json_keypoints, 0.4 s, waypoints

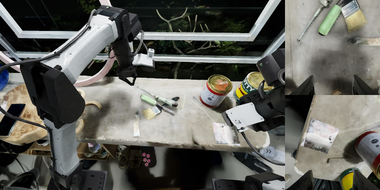R 201 -258 202, 20 3 -98, 89 41 20, 47. L 361 117 190, -1 -14 -99, -100 -9 2, 46. Camera -17 33 629, 56 7 -83, 6 -100 -4
{"right": {"points": [177.3, -261.9, 319.1, 171.7, -271.7, 195.0, 231.2, -244.6, 208.1]}, "left": {"points": [362.0, 133.8, 308.3, 328.1, 113.9, 190.2, 394.0, 119.8, 188.9]}}

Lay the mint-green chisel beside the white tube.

{"right": {"points": [178.7, -263.7, 312.4, 167.6, -273.0, 188.5, 228.6, -245.8, 199.5]}, "left": {"points": [378.5, 82.9, 265.9, 344.0, 86.5, 146.5, 406.3, 67.6, 145.7]}}
